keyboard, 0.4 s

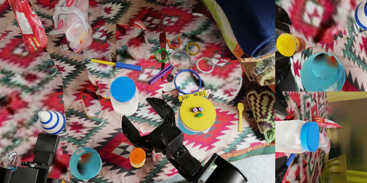R -13 736 230, -61 18 77, 79 0 62, 82. L -234 783 -11, -1 100 0, 99 1 -12, 50. Camera 865, 0 94 35, 100 0 0

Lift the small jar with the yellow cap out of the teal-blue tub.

L> a1 f8 x41
